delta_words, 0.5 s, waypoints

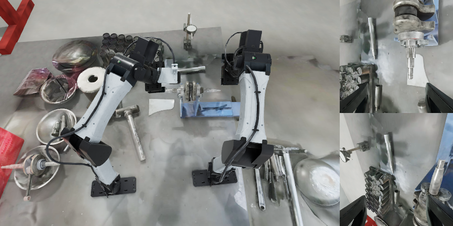R 205 557 494, -12 79 61, -1 61 -79, 67. L -38 566 457, 40 80 45, 2 48 -88, 65. Camera 873, -2 88 48, 100 2 0

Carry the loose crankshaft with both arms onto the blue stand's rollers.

R left 7 down 23 near 20 tipnear 7 ccw 1 tipleft 1 close 1 L left 9 down 29 near 3 tipnear 5 ccw 1 tipleft 4 open 1
